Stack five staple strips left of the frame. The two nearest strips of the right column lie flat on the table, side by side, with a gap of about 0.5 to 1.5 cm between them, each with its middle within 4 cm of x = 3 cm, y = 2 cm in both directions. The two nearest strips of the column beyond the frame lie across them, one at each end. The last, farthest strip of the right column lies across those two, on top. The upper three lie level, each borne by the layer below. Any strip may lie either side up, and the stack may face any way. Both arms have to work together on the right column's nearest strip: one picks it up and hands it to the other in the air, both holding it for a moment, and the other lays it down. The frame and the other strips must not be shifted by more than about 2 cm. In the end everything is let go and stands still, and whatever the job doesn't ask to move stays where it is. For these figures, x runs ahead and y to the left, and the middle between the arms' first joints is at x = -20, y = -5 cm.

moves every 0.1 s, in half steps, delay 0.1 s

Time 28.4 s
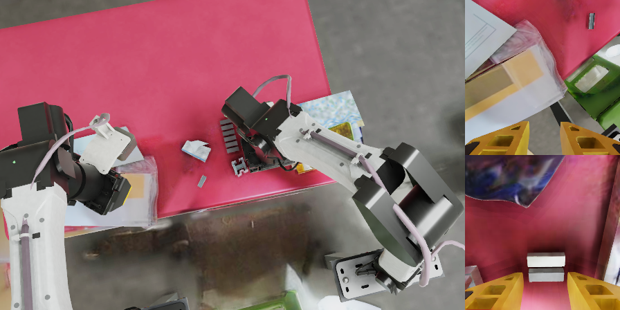C579 R516739293504600497598497522032 L449705276527596505586479453021

hold
hold
hold
hold
hold
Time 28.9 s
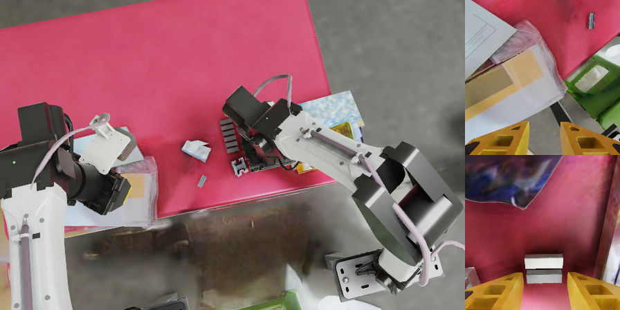C579 R517739294504600497597497522032 L449705276527596505586479453021

hold
hold
R498500499502500501486
R498500499502500501486
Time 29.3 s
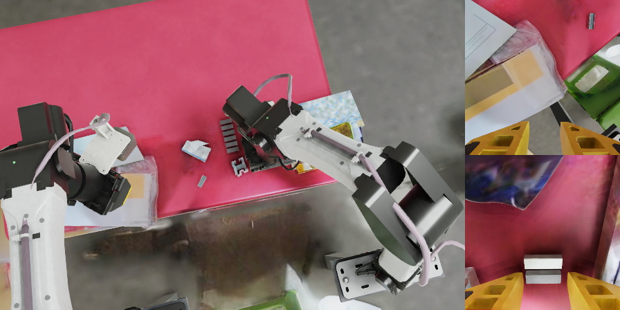C579 R517739294504600497597497523029 L449705276527596505586479453021

R501500498500500500493
R501500498501500498495
R501500498501500498495
R501500498501500498495
R493472508505500504505
R483444517510500508500
R477416519511490511500
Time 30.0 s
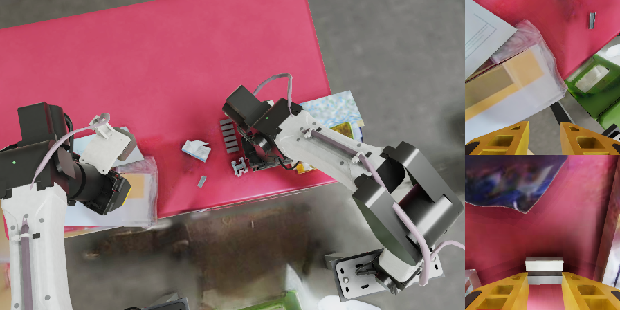C579 R517739294504600497597497523024 L448705276527596505586479453021

R470390522514482514500
R446394511513460511500
R430414492508442507500
R404446471506428507500
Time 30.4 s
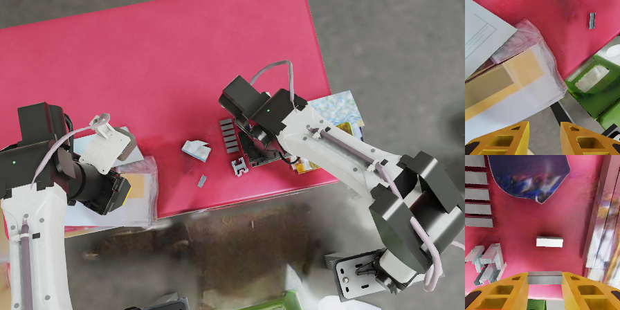C579 R514728295503600499595498532024 L448705276527596505586479453021

R393470460505424504500
R392488453504422501500
R393492449502422501500
R403502457502426501500
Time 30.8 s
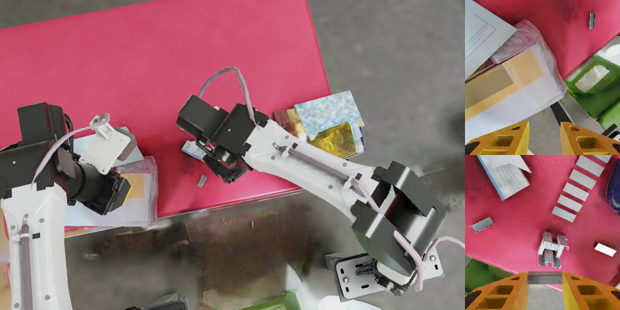C579 R498724288501600501575498566024 L448705276527596505586479453021

R413512466503432503500
R455540472499452497500
R491558475497470492500
R499542487498484495500
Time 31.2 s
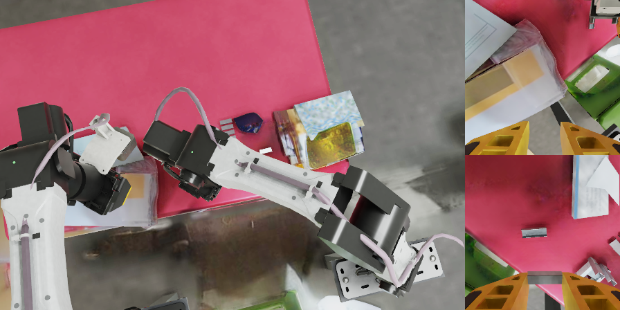C579 R488730283502600502550497587024 L448705276527596505586479453021

R505526487498490495500
R497508492498494499500
R492502493
R492502493
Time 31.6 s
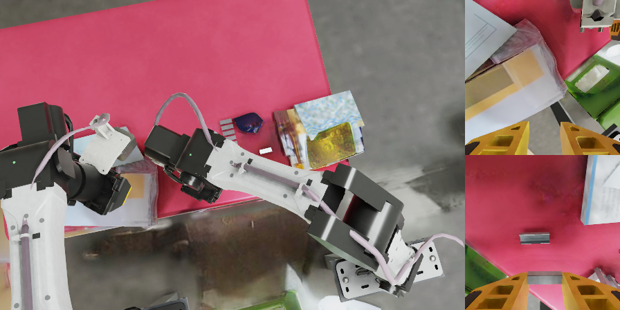C579 R489732282505600501548497588024 L448705276527596505586479453021

R492502493
R494502493
R495502496
R496500499
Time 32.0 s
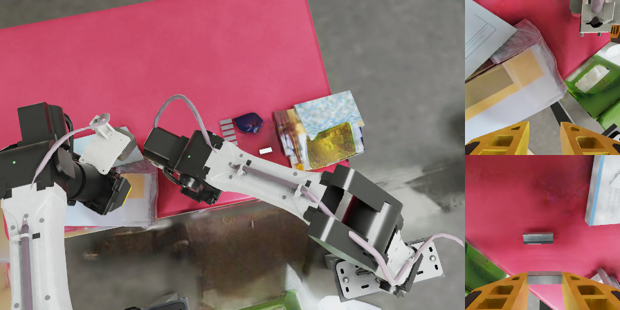C579 R489733282505600501547497588024 L448705276527596505586479453021

hold
R496498499
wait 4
R496508499
R495516496502498501500
R496518494
R503522493
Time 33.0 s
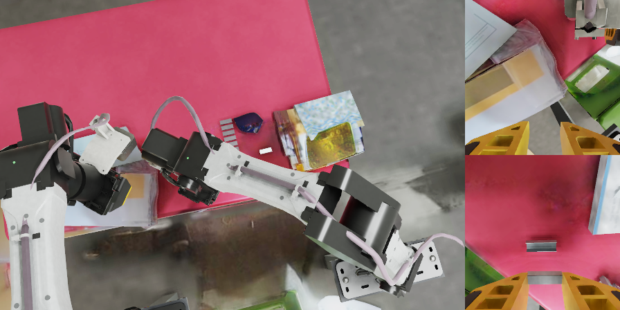C579 R487734282503600502546497589024 L448705276527596505586479453021

R509524493
R513526494
R515524495
R513522494
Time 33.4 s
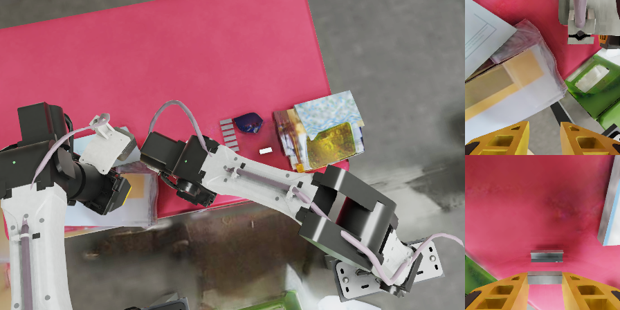C579 R486736281503600502545497589024 L448705276527596505586479453021

R513518494
R513516494
R513512494
R513510494
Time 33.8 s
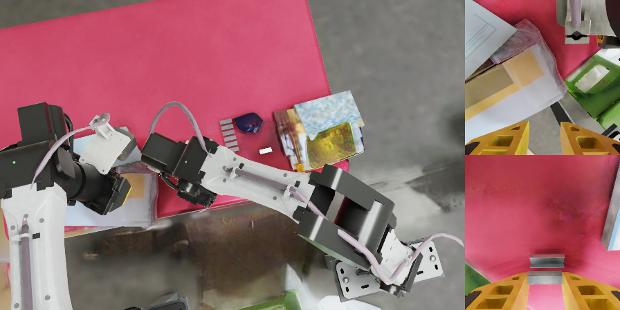C579 R486738281503600502545497589024 L448705276527596505586479453021

R513510494
R513510494
R510506497
R504502500
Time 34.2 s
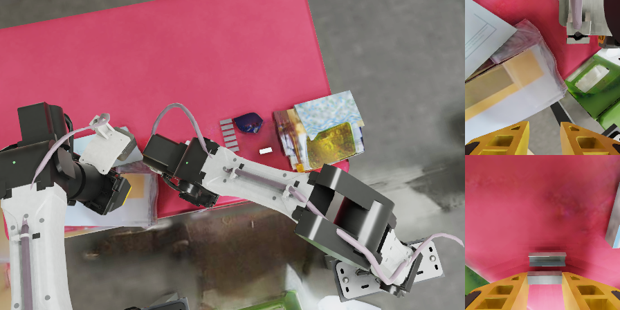C579 R488739281504600501545497589024 L448705276527596505586479453021

hold
hold
R503500503
R503500508
R503500508
R503500508
R504500506
R504500506
R502500505
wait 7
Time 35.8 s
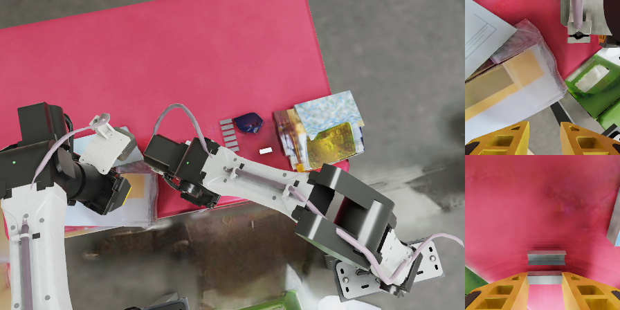C579 R488739281505600501545497589024 L448705276527596505586479453021

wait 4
R499498502500502500514
R499498502500502500513
R499498502500500500508
hold
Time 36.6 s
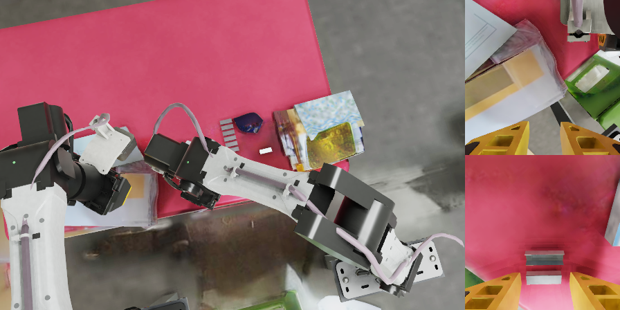C579 R488739281505600501545497589036 L448705276527596505586479453021

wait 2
R487470506502500507500
R476440512506500513500
R473418513505512515500
R479404509505522515500
R493396519505542515500
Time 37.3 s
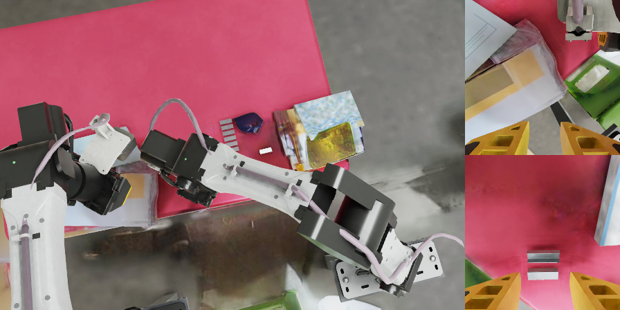C579 R487735282504600501547497588036 L448705276527596505586479453021

R502392529505560515500
R522420547502572512500
R539450560502580507500
R550484565499582502500
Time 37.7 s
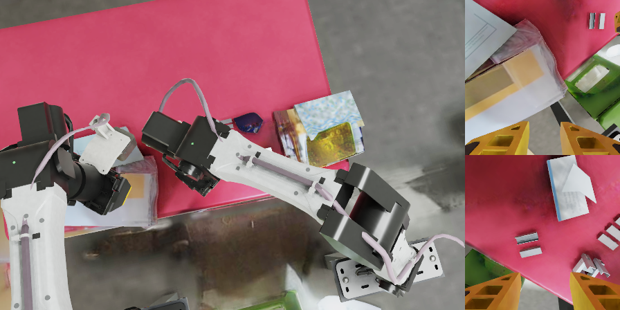C579 R489725287502600501569498572036 L448705276527596505586479453021

R553504562496582499500
R544522545496574499500
R538540530495570496500
R524554510495550496500
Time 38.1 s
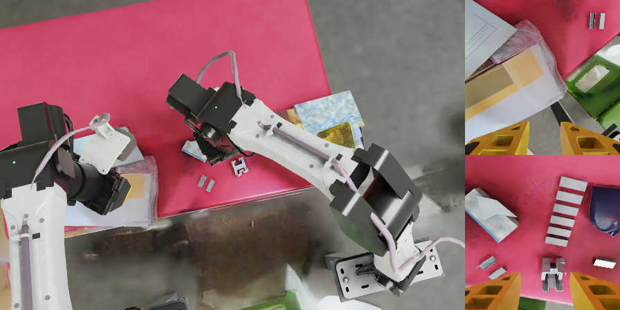C579 R497725298503600500592498540036 L448705276527596505586479453021

R514560497495534496500
R510544491495520496500
R508524490497512497500
R507512492498508499500
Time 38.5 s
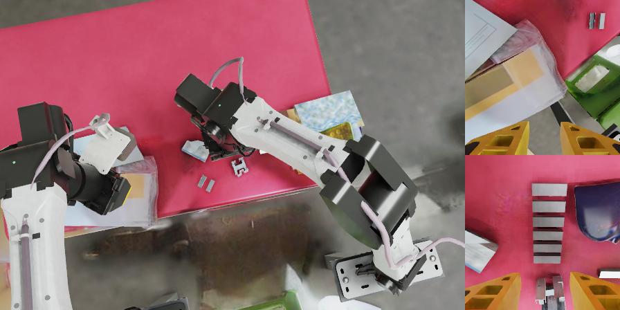C579 R498732299503600498597497525036 L448705276527596505586479453021

R505510493
R507508492
R505504493
R505502493
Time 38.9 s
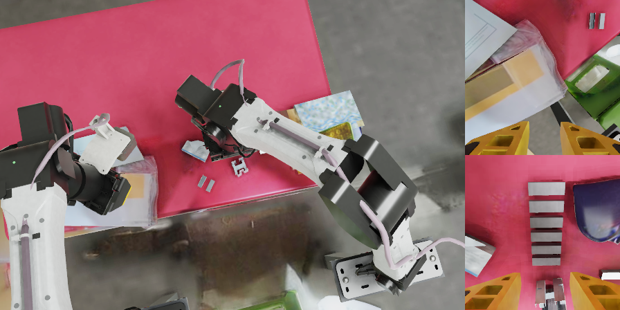C579 R498733298504600498597497523036 L448705276527596505586479453021

hold
hold
R498496499
R497496501
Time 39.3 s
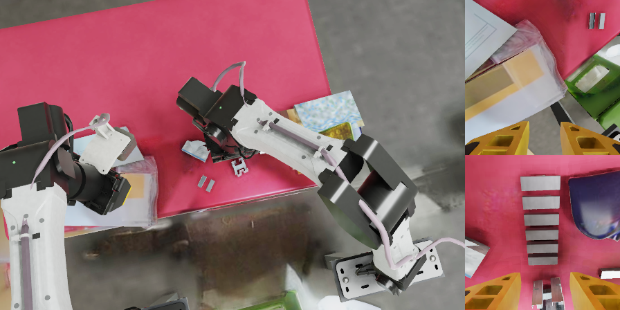C579 R499734298504600497598496522036 L448705276527596505586479453021

R498496499
R498496499
R498496499
R498494499
R498494499
R498496499
R498504499
R498510499500498500500
R499512497
R499516497
R501522498
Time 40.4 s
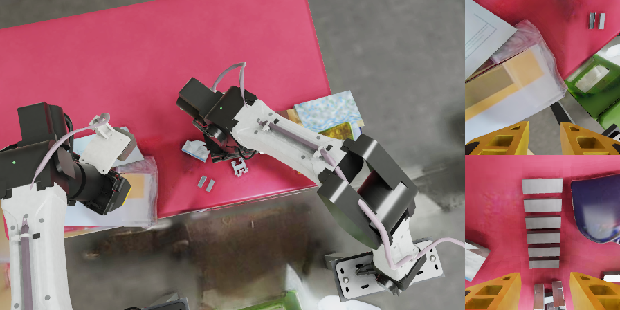C579 R499735298504600498598497521036 L448705276527596505586479453021

R503522497
R503522497
R504524495
R501522496
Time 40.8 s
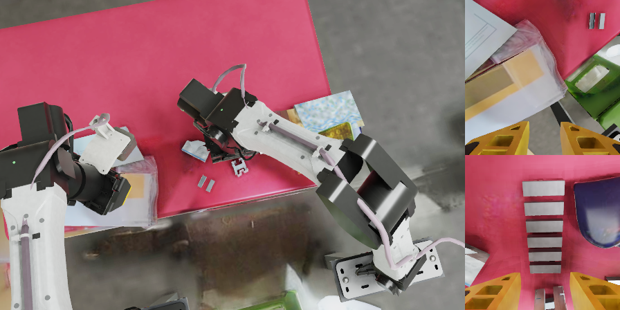C579 R498736298503600499598498521036 L448704276527596505586479453021

R501522496
R501520496
R501520496
R501520496
R503520497
R503518497
R501514496
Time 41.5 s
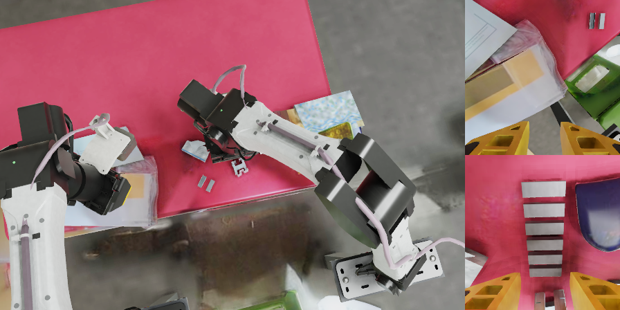C579 R499737298503600498598497521036 L448704276527596505586479453021

R501506498
R500502500
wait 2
R500502500
R499504502
R500504500
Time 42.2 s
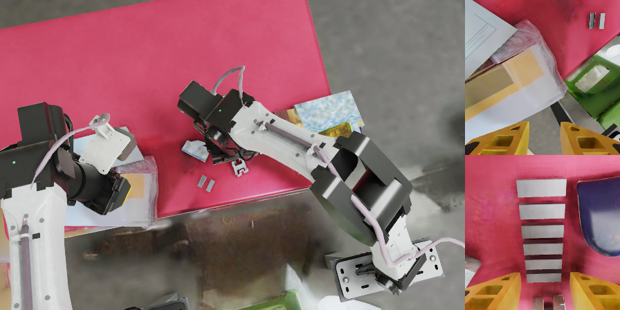C579 R499739298504600498598496522036 L448704276527596505586479453021

hold
hold
hold
R500502500500500500482
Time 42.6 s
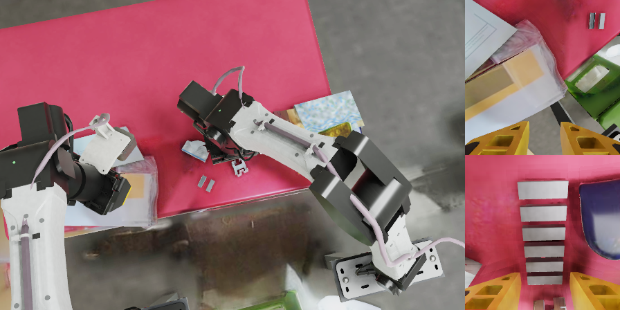C579 R499739298504600498598496522036 L448704276527596505586479453021

R501502498500500500482
R501502498500500500491
R503502499498500499495
R503502499498500499495
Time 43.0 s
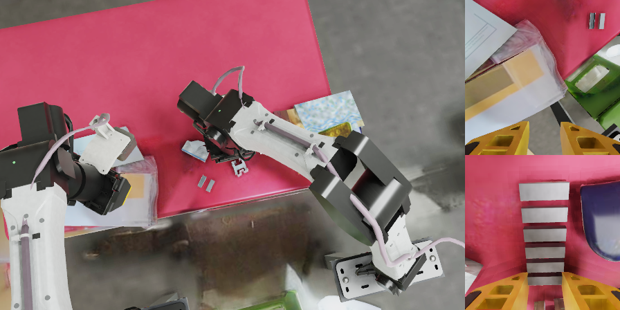C579 R498739298504600498598497522024 L448704276527596505586479453021

R503500499500500500495
R491470505505500504505
R482442514507500509500
R481414516508512512500
R475388520511522515500
R464370505510544517500
R452360490510562517500
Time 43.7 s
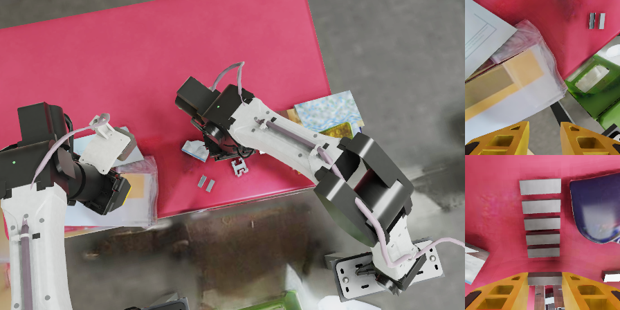C579 R498733298505600497598496517024 L448704276527596505586479453021

R434400461507574514500
R418444435505580510500
R429484425502582505500
R442508428499582502500
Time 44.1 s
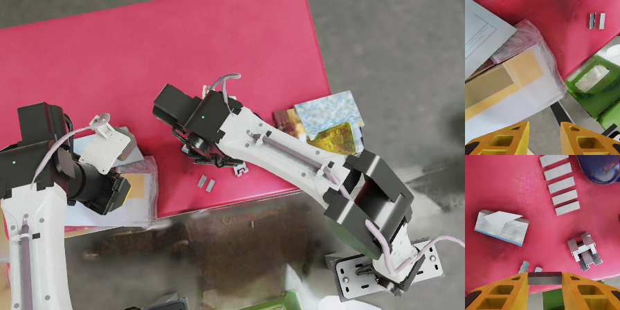C579 R489723290501600498599499487024 L448704276527596505586479453021

R469532453498566499500
R488548471497548497500
R501536486498530495500
R504520491500518496500
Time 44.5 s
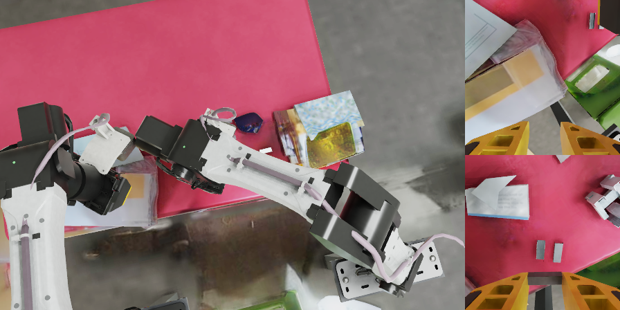C579 R484728282501600496591497460024 L448704276527596505586479453021

R496502494502510501500
R493496495
R495494496
R495494496
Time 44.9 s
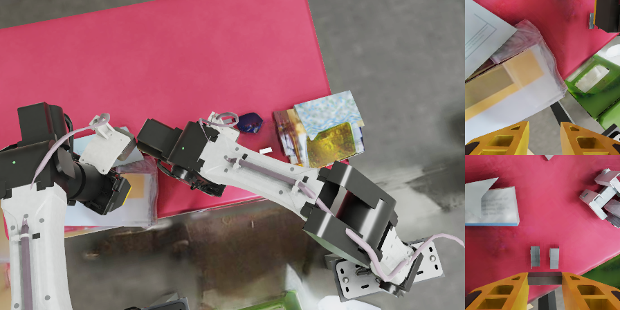C579 R484730282503600495589496455024 L448704276527596505586479453021

R497494497
R498494499
R499494502
R499494504
